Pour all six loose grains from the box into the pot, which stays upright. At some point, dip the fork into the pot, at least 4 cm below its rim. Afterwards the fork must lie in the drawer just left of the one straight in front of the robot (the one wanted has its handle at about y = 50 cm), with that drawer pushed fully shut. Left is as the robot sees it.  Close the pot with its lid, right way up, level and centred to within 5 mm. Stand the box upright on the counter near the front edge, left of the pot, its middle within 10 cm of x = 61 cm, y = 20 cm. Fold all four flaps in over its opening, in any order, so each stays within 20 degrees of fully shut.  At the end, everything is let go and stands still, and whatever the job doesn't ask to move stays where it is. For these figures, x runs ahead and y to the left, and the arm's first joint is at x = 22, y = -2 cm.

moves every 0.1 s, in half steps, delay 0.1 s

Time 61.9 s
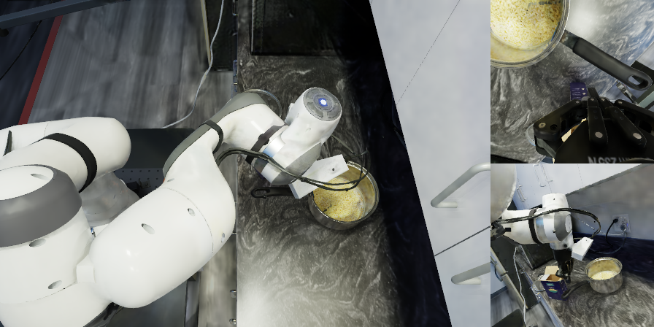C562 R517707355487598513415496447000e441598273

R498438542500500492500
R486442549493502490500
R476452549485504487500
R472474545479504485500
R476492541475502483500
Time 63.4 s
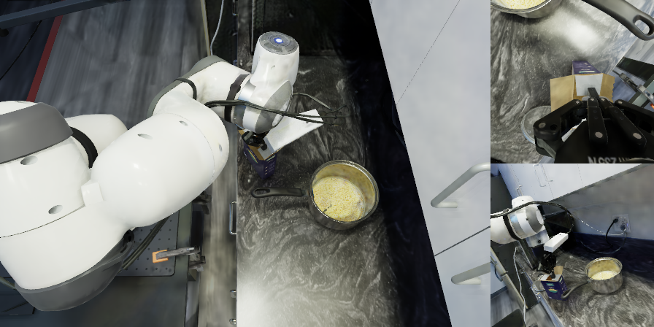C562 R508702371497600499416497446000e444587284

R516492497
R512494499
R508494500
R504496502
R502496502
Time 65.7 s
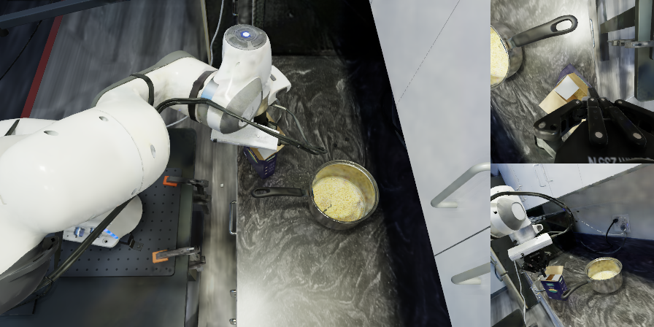C562 R498693367504600504404503529000e424582282

R450576494512618497500
R478580499510590495500
R496578502506564494500e537442594
R512562505502538496500e552452587
R522544507498522498500
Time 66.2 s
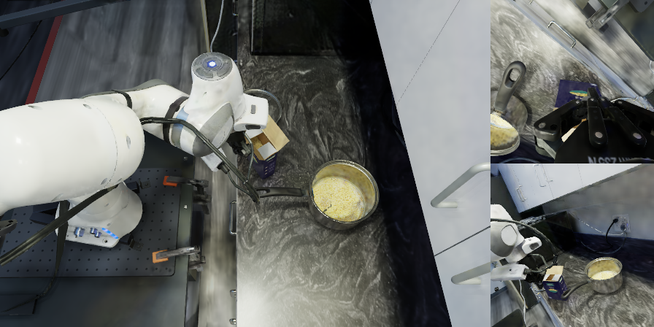C562 R491704368511599510440498580000e419575289

R529524511496510500500
R537508514496506498500
R537494514496504498500
R533486514
R527480513496504502500
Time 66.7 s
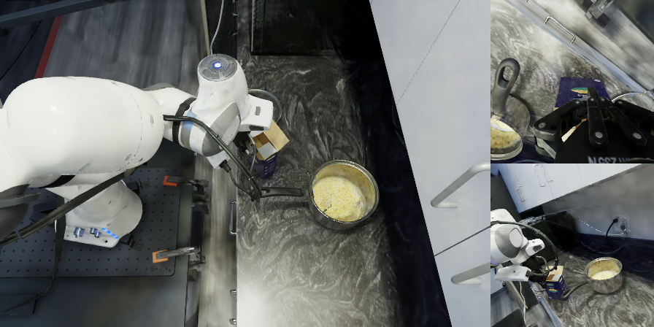C562 R495705371512599510443499582000e424572295

R523476513494504506500e516506497
R523478515492502510500e528506503
R525482521493502512500
R529490523493500514500
R531500522493498516500
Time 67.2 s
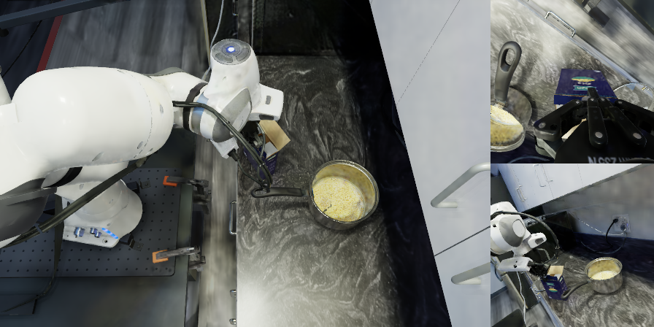C562 R500701374510599507445499583000e428573296

R535488522491498516500
R541472522489498515500
R553458529489498513500
R562450537491498514500
R568460539491498514500
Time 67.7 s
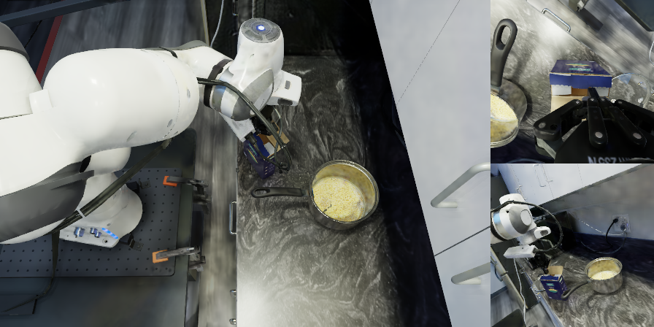C562 R506696381501600506445496583000e436574299

R568470539491498514500
R566486537491498512500
R564494535492498510500
R557520529492500510500
R549542524494500510500
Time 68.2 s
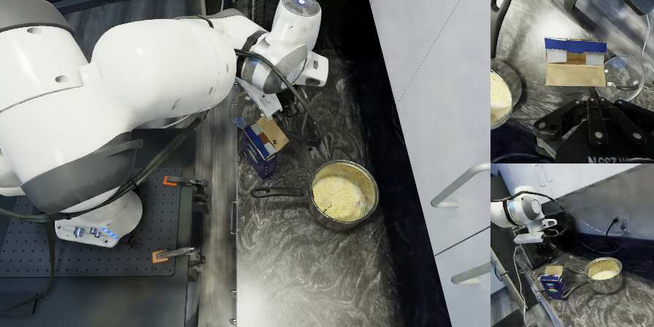C562 R517692390494600505445493583000e447575307

R526560509493500512500
R504570498493500514500
R485554487495500516500
R475536481495500518500
R473508477495500516500e498498502
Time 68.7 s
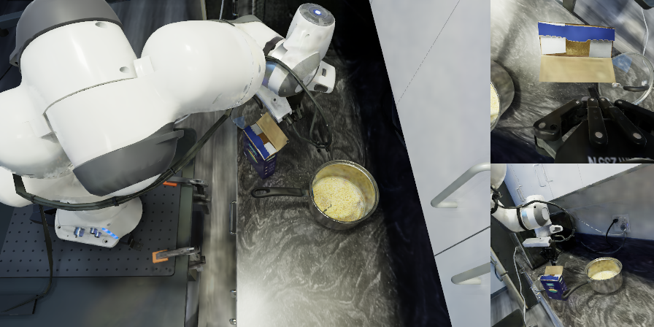C562 R519702392488599502446491584000e456579313

R471486475495498512500e480486503
R469472470496498506500
R466462464494498500500
R458470458494498494500
R452480454494498492500
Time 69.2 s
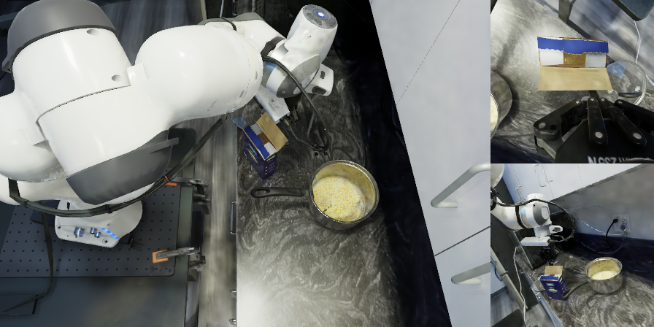C562 R515699390484599503446488583000e453578310

R450492453495498490500
R450500455497498488500
R452506456499498486500
R452510458499500484500
R456516458499500482500
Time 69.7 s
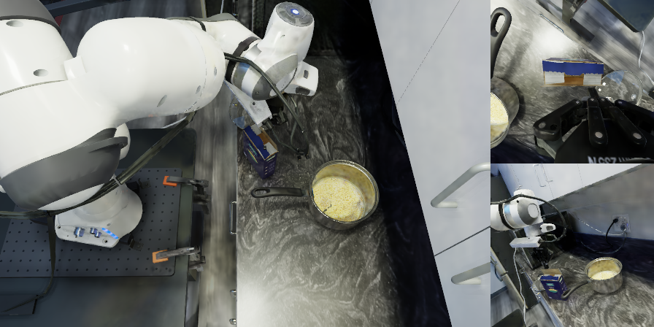C562 R507695384490599504445491583000e441573306

R458520462497500482500
R465530474495502486500
R473534485495502490500
R484536493496502494500
R494534494496502496500
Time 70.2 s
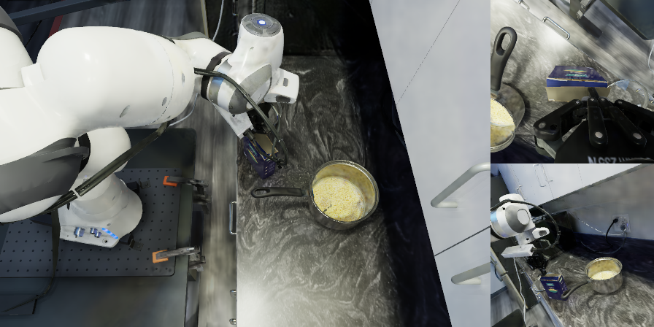C562 R501698380498600502443497582000e433571303

R500530492496502496500
R502526492494502498500e504486538
R502522494e502488534
R502518494
R502514496
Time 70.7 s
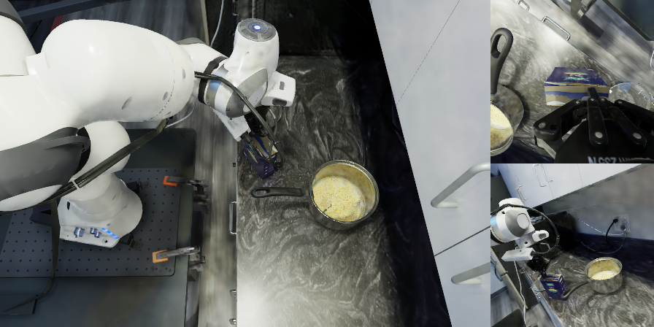C562 R501700380499600501443499582000e434570306

R502512496
R502512496
R500510496
R500508498
R498504500
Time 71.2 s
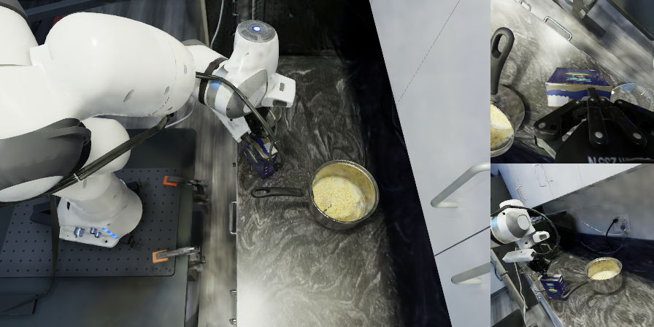C562 R501702379500600500443500582000e434569308

hold
R496502500
R496502500
R496502500
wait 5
R498482500
R498464502
R504444502500500500514
R512426501502502500514
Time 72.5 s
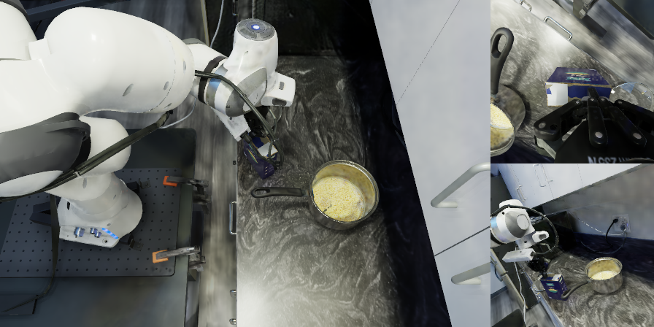C562 R501700380501600499444501583002e433569308

R516424497502502502528
R516428493504502502519
R510446493502500502516
R506460492502500502510
R502472490
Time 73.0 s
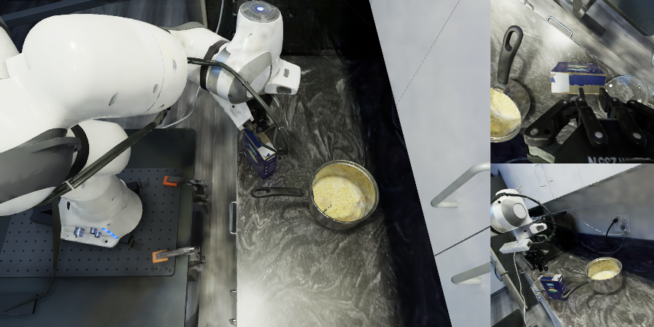C562 R503692380501600500445500583029e431570304

R502476490
R502478490
R502478490
R504482492
R502488494
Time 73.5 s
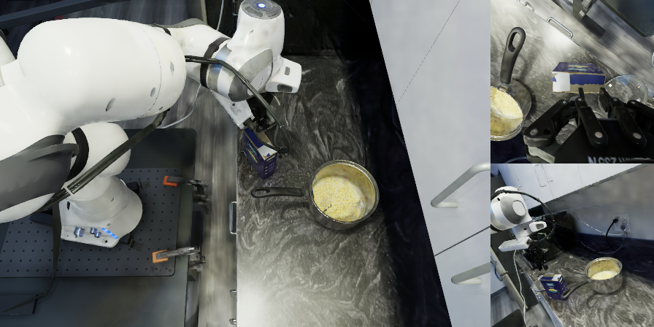C562 R503690380500600500445500583030e430571302

R500494496
hold
hold
hold
hold
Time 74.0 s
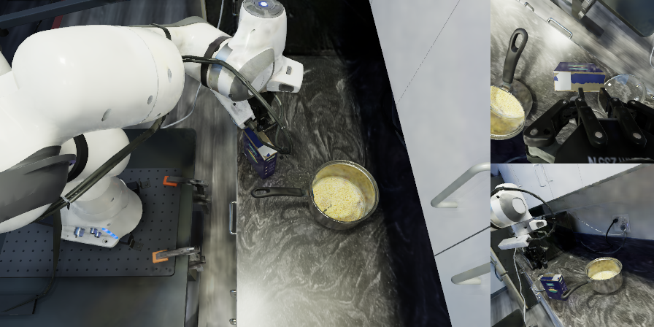C562 R503689379500600501445499583030e430571300

hold
hold
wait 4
R518500507502516500500
R533496514506534502500
R563490523512564505500
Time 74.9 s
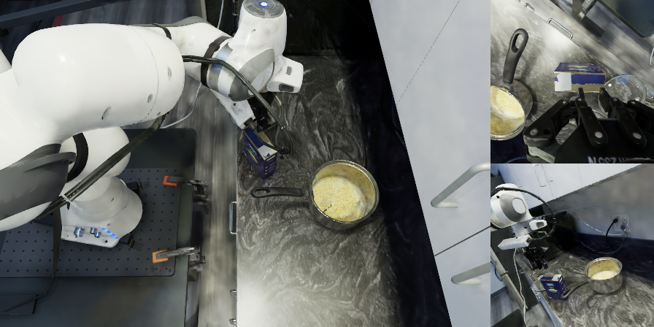C562 R504689379499600501447499585030e430571301

R588484532516586507500
R608482539516602507500
R618480542516610507500
R620480544514614507500
R618482546512616507500
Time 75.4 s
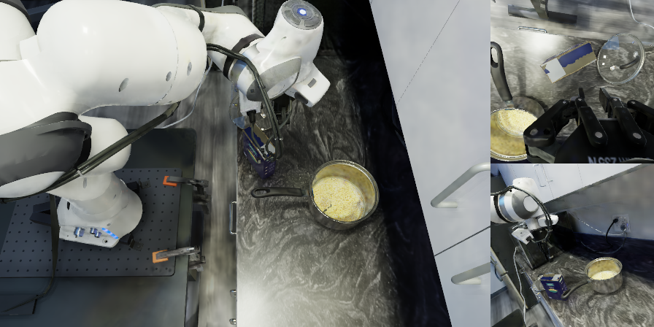C562 R517686385496599515498485599030e435569310

R596494551506610504500
R573502558500604504500
R535518566492590502505
R506532574488580499505
R466552584482564499509
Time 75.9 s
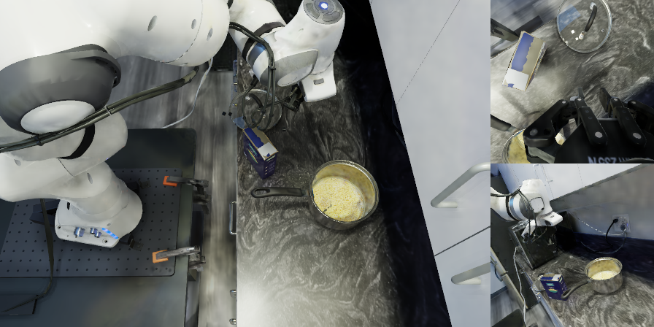C562 R530687396502598519557483580033e440568326

R435568589476552499505
R411582592472542499509
R395594593472534499505
R396596583474528501508
R402594571476524503500
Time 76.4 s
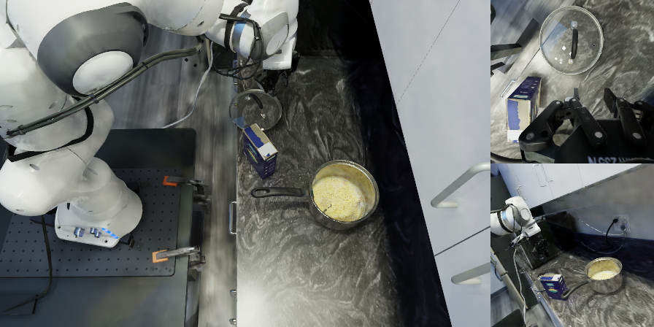C562 R514698417509600501577493563045e445569339

R429578549482518505500
R454564536486516505500
R479546517492512506500e539526526
R494536506494510506500e529520517
R500528498496506504500
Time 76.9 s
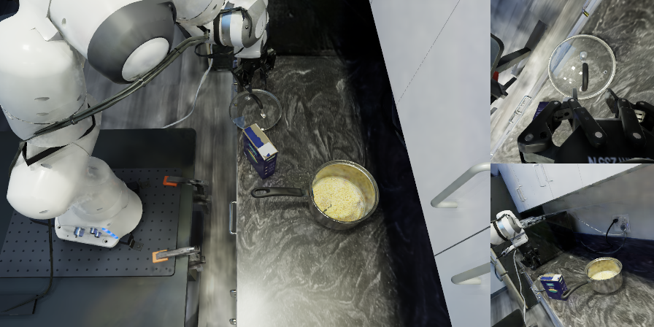C562 R505706425508599493581498558048e450573345

R498524496496506504500
R494522498496506504500
R492522498496504504500
R492520500
R496514500
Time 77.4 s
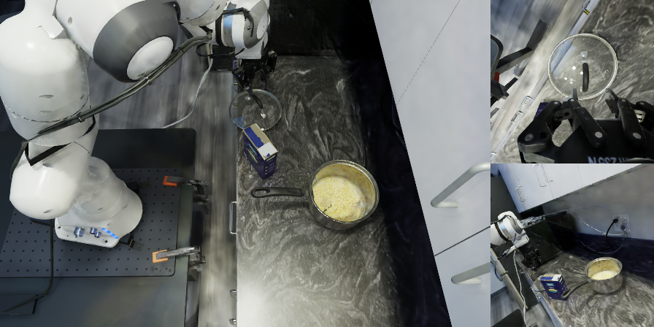C562 R504708424507599491582499557048e451574346

R500508500
hold
hold
hold
hold
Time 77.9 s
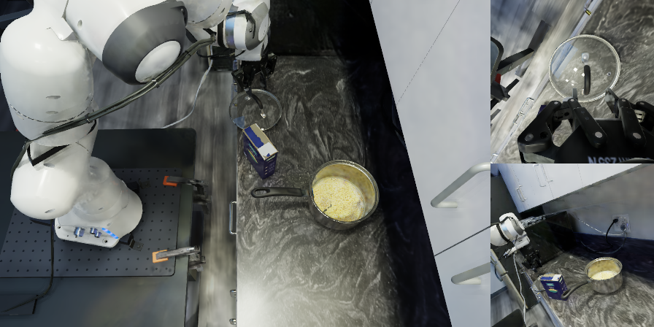C562 R504709424506599491582500557048e453575347

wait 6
R500514496490500494500
R500530494483500487500
R500550496473502481500
R500566500469502478500
R502562504473502485500
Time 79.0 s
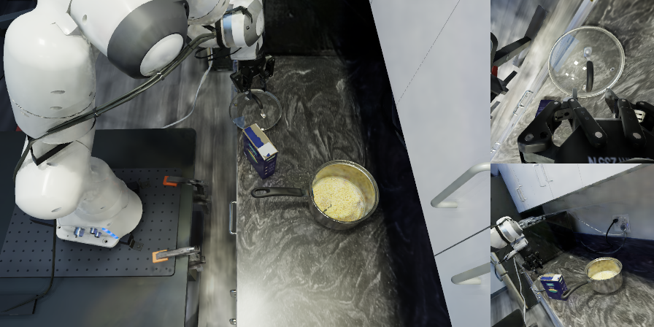C562 R505713422516596478582499557048e454576351

R504554506481502489500
R508542506488502495500
R510532504494502498500
R508522502
R504518502498500502500
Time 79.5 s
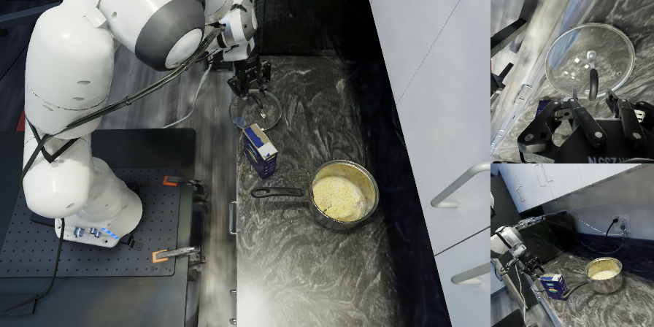C562 R505719422522593469583499556048e458581357

R500514504498500502479
R498514504498500502479
R498512506500500502482
R498514504500500502492
R498512504
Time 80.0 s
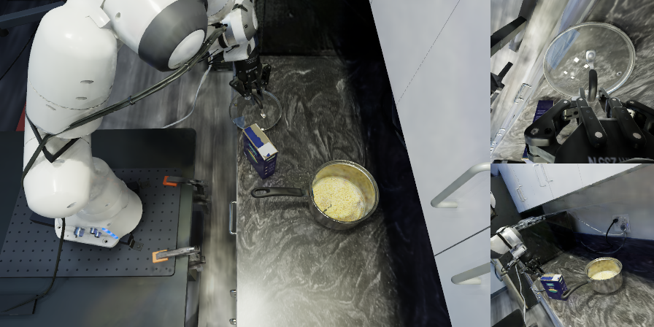C562 R505720422522592468583499556027e459582358

R500510502
R500506502
hold
hold
hold
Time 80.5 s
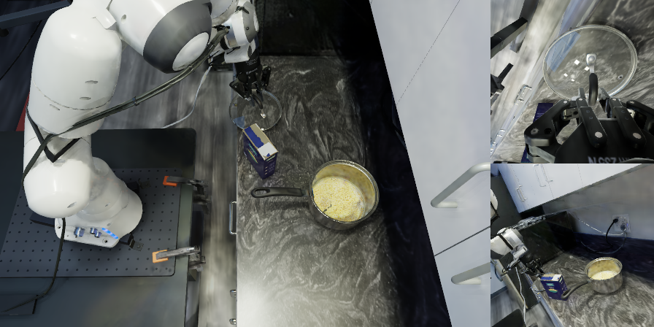C562 R505721423521592468583500556028e460583359

hold
R500496500500500500472
R500496500500500500472
R500498498500500500474
R498498498500500500484
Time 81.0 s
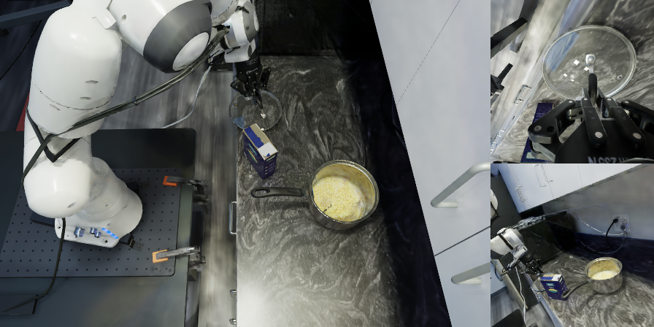C562 R505721423521592468583500556014e460583359

R498498498500500500486
R498498498500500500486
R498498498500500500486
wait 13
R504480498
R510460499
R534448498
R554442495
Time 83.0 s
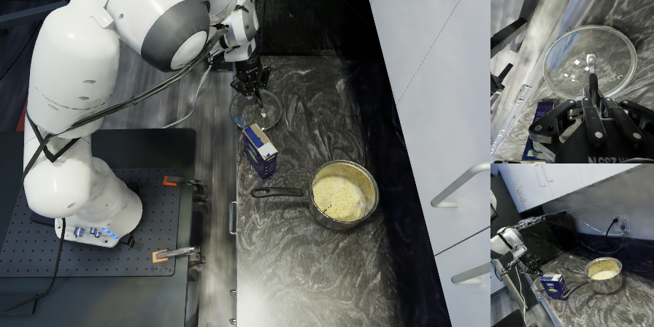C562 R506720423522592468583500555013e459582358

R591440483500492502490
R617442476500488504490
R633436453502474506490
R635430435502460508490
R634422419503450510490
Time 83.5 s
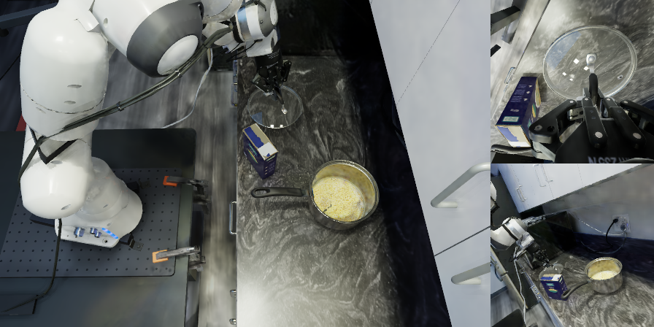C562 R522709417524592470579499561013e457579353

R629414412505442510490
R623410404506438508490e461464442
R615412398506436508490e459468446
R600424381504438506490
R589436366504440504490
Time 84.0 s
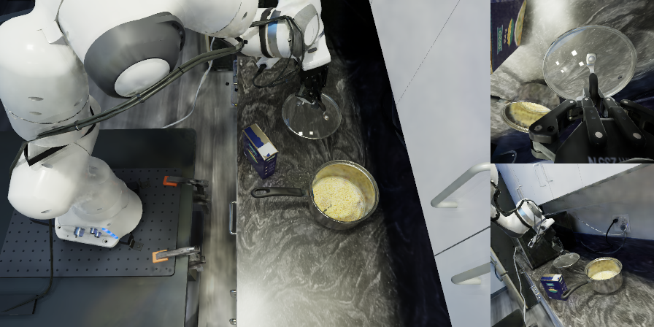C562 R547695398527595481554502584013e453574341

R568458349504444504490
R552474338504448502490
R530490333502454502490
R516500333502458500490
R507504350502464500490
